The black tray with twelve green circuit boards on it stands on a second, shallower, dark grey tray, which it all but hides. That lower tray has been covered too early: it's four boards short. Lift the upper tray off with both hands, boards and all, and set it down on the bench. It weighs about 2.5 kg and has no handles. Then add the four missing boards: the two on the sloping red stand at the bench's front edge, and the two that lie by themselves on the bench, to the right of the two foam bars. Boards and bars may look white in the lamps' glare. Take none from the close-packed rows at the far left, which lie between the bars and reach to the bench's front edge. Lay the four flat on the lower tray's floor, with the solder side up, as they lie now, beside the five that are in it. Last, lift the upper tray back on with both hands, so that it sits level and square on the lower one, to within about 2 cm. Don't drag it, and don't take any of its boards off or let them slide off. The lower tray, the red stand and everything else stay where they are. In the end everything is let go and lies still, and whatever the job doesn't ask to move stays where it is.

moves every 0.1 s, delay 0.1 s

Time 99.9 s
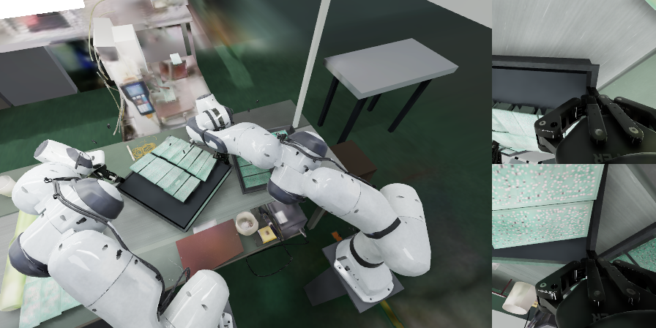C554 R475727416522595476549511587003e534634343 L354728390530593522414516549003e406617294

hold
hold
R500499500501500501490
L500500500501499501497
R500497500 L500498500
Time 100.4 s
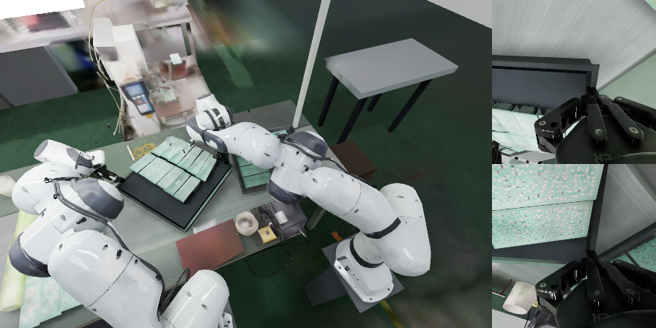C554 R475727416521595476549511587003e534634343 L354728390530593522414516549003e406617294

R500494500 L500495500
R500492500 L500492500
R500489500 L500490500
R500484500 L500485500
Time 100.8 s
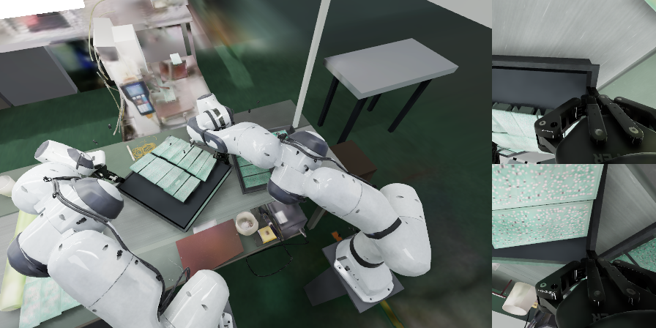C554 R475727415521595476549511587003e534633343 L354728390529593523414515549003e407616294

R500479501 L500480501
R500477501 L500477501
R500479501 L500479501
R500481500 L500481501
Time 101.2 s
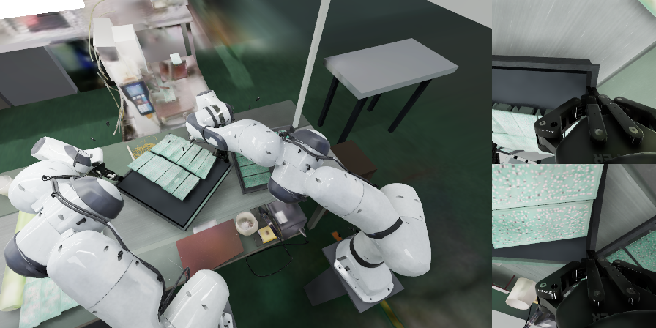C554 R475723415521595476548511587003e535631342 L354724390529593522414515549003e408614293

R500480500 L500480501
R500479500e499497496 L500479501
R500479501e499497497 L500478501
R500485501 L500484501
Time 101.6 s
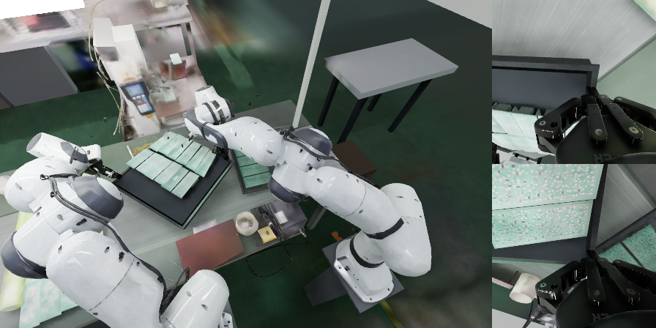C554 R475717415521595476549511587003e535629342 L354719390529593522414515549003e409612292

R500491501 L500490501
R500494501 L500493501
R500493501 L500492501
R499493501 L499491502
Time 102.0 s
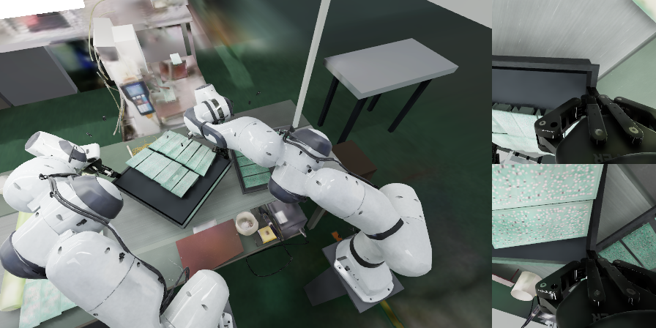C554 R475716415521595476549511587003e535629341 L354718389529593522414515548003e409611292

R499493501 L499491502
R500494500 L500493501
R501497500 L501497500
hold
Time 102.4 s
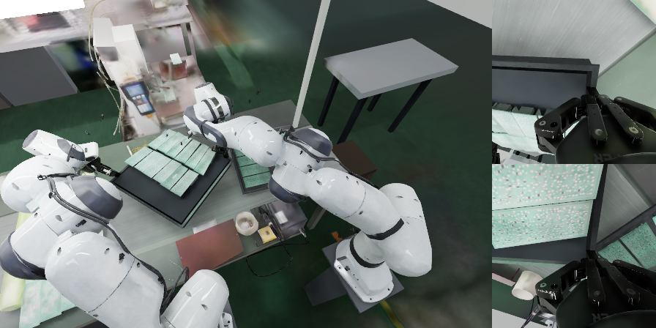C554 R475715416521595476549511587003e535629341 L354716390529593523414515549003e409610292

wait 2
R505499502 L505497503
R510497504 L511495506
R518497511 L520495505500498500497
R522497516500497500497 L525497503500497500497
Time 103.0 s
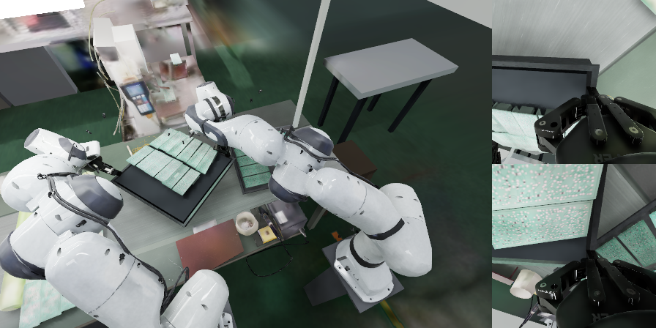C554 R478714417521595477549511587003e535628341 L356714391529593523414515548003e410608291

R523499522500495500497 L529499499500495500497
R522500524500493500497 L530500498500494500497
R522500525500493500497 L530500497500493500497
R521500526500493500497 L530501498500493501497
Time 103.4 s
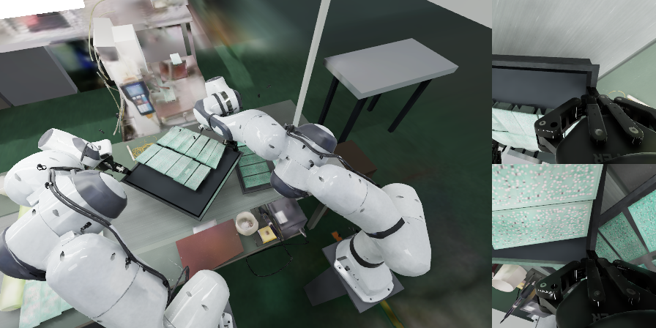C554 R487713426523595478542511590003e537627344 L368714391528593525411516542003e416601290

R521500526500494500497 L530501499500493501497
R521500527501494500497 L531500501500494501497
R521499526500494500497 L531500502500494500497
R520500526500494500497 L530500503500495500497
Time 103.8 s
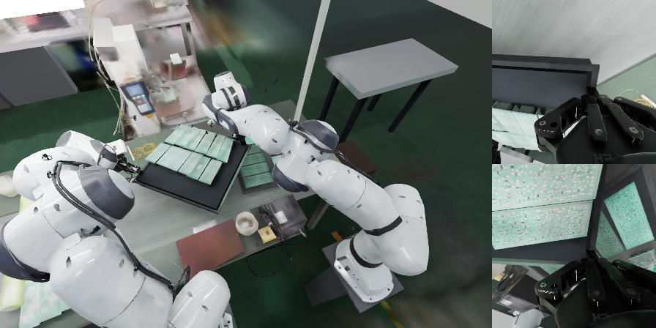C554 R497713437524595480534511593003e540628349 L381714391526593528407516534003e422595288

R520500526500494500497 L530500505500495501497
R521501526500495500497 L530500507500495501497
R522500525500495500497 L531499507500495501497
R521500525500495500497 L530499507500495501497
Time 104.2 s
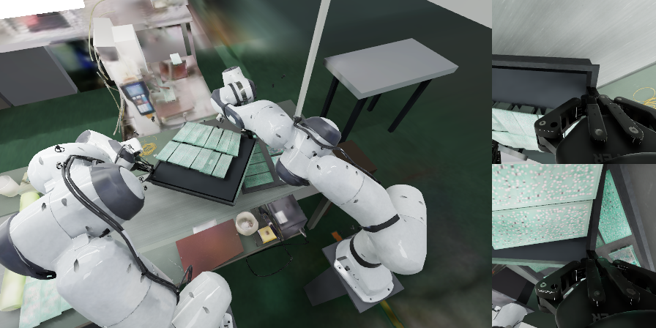C554 R505713446525595482528511595003e543630355 L392714393524593529405516528003e427591288

R521500523500495500497 L531499506500495501497
R522500522500495500497 L532500506500496500497
R522500519500495500497 L532500502500496500497
R521500518500495500497 L532499500500495501497
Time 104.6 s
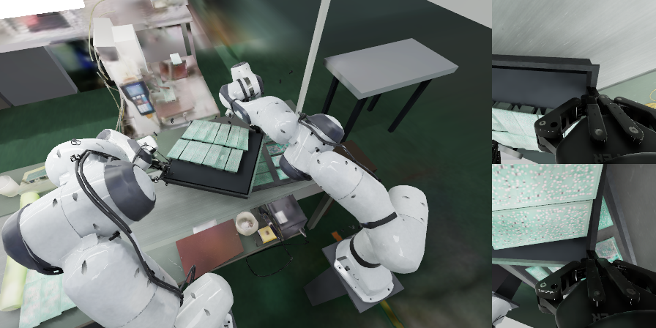C554 R515713457527595484521511597003e547632361 L407714396522593530404516521003e434588288

R518500517500494500497e510499510 L532499496501494501497
R516500518500493500497e511501511 L532499493501493501497
R514500516500493500497 L531499492501493501497
R514500515500493500497 L531498492500493501497
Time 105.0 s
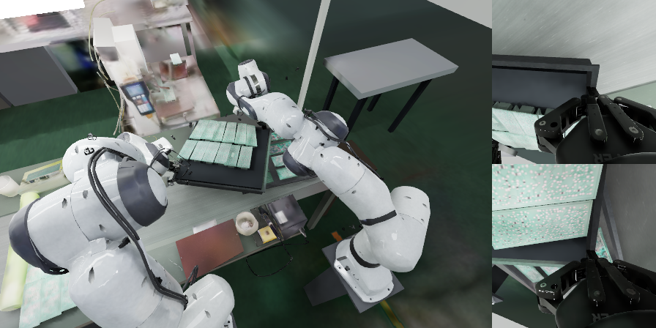C554 R522713463528595486514511598003e550633365 L419714394520593532402516514003e439585287

R514500513500493500497 L531498492500494501497
R514500512500493500497 L531499492501494501497
R514500511500494500497 L532498492501494501497
R515500510500494500497 L532498492501494501497
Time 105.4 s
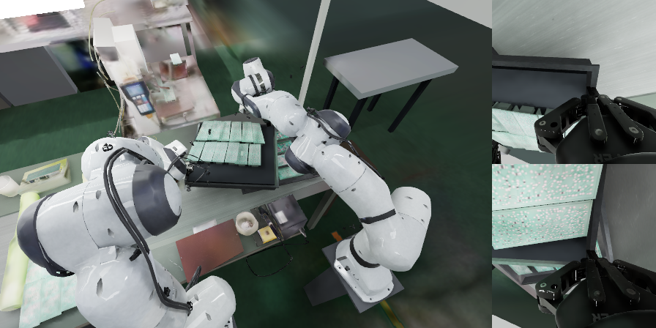C554 R529713469529595488503511599003e553633367 L434714390516593533401516503003e447581285

R514500510500494500497 L532498493500494501497
R514500510501494500497 L531498493501494501497
R512499510500493500497 L531498493501494501497
R512500510500493500497 L531497493501494501497
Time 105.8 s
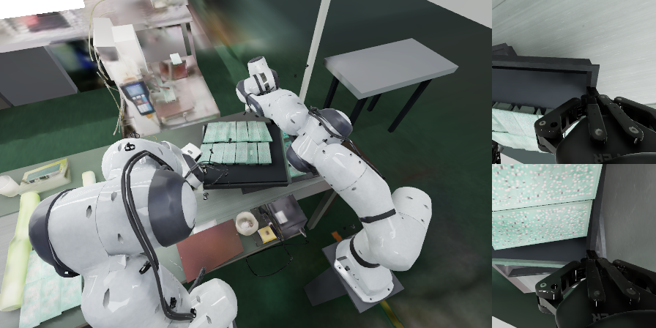C554 R535713474530595491495511599003e554633368 L447714386513593534401516494003e454579283

R511499511500493500497 L532497494501493501497
R510500512500493501497 L532497495501493501497
R512501511500494500497 L531498497501494501497
R516501510500495500497 L530498500501496501497
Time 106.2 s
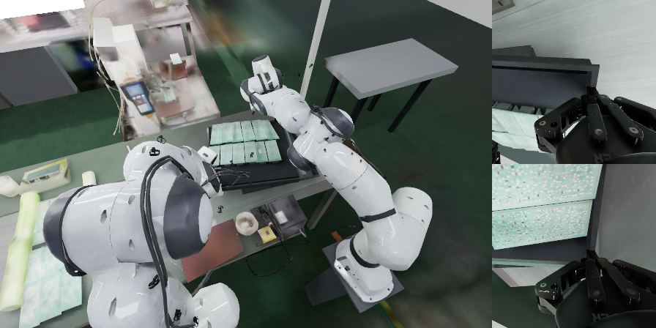C554 R541713478531595494485511598003e555633369 L461714383510593535402516485003e460577281

R517500510500496500497 L528498503501497501497
R517500510500496500497 L527497503501497501497
R514499509500497500497 L524497503501497501497
R512500509500497500497 L522497503501497501497
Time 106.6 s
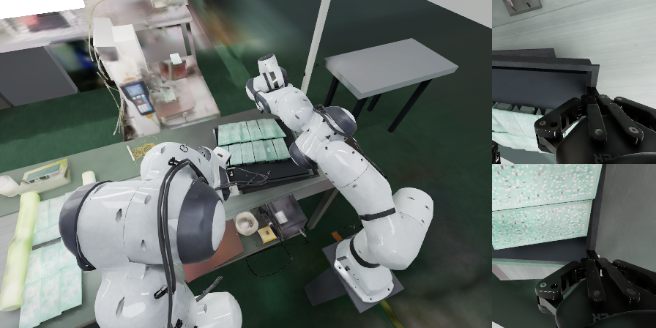C554 R547713482531595495480511597003e557633371 L473714383508593535403516480003e464577281

R510500509501497500497 L520498504501497501497
R509500510501496500497 L519498504501497501497
R508500509500497500497 L517498505502498501497
R508500508500497500497 L516499505502498501497
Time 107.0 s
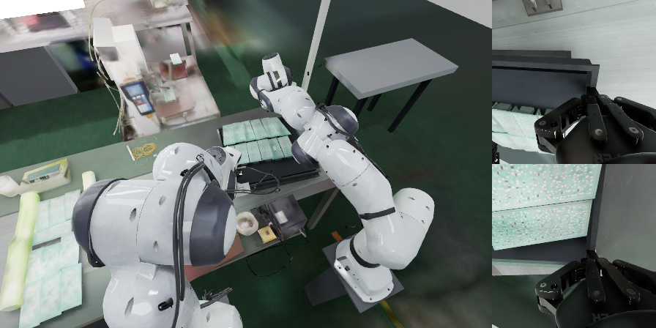C554 R552713485531595497476511597003e559633372 L482714383506593535404515475003e468577281

R507501508 L514499505
R506500507500497500497 L513498504501498500497
R503500505 L507498504
R502501504 L506499504
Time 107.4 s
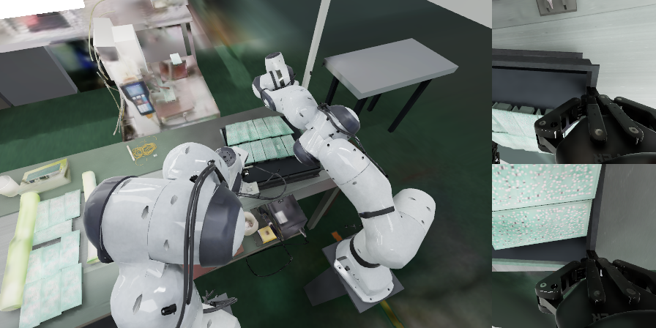C554 R554713488531595497474511596003e561634374 L487714383505593536405515473003e471578282

R502503504 L505501504
R503504504500498499497 L506502503501500501497
R502505503e503500502 L505504503
R502506502e502498501 L502505504
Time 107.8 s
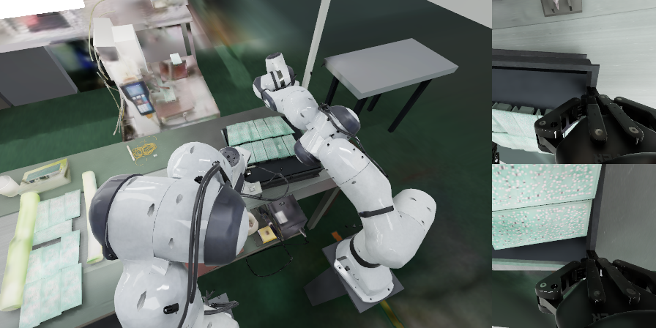C554 R555715489531595498472512595003e562635375 L490715384504593536405515472003e472578283

R501506502 L500504505
R501503502 L500501504
L500498503
L500498503
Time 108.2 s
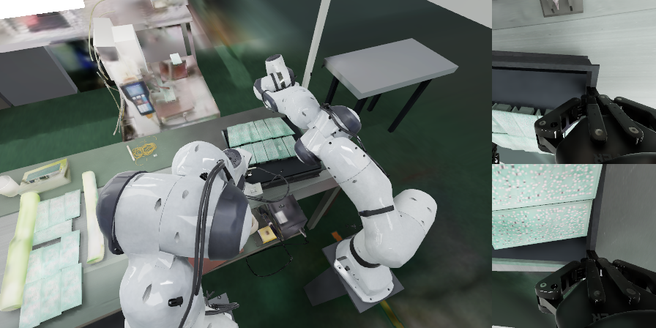C554 R556716489531595498472511595003e563635375 L490717384504593536405515472003e473579284

L500498503
L500498503
L500498503
L500499502
L501499501
hold
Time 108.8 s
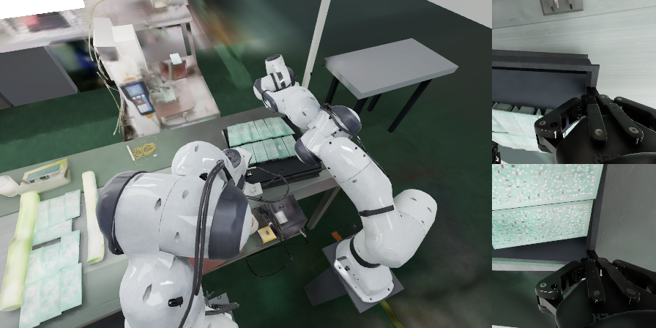C554 R556716489532595498472511595003e563636375 L490717384504593536405515472003e473579284

hold
R501502500 L502502501
R501504500501500501497 L502504501
R502505500 L503506502
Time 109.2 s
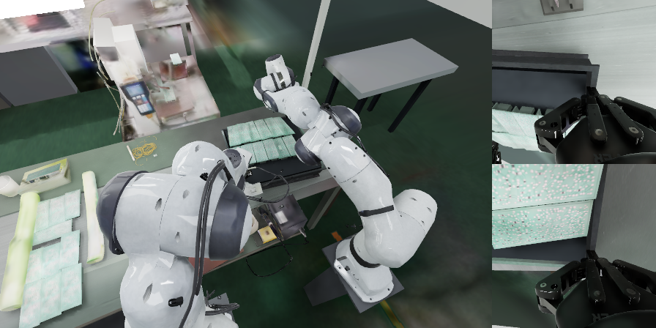C554 R556717489532595498472511595003e563636375 L490717385504593537405515472003e474579285

R501505500 L502506501
R500503499 L501504501
R499503499 L501504500
R499504499 L501505500
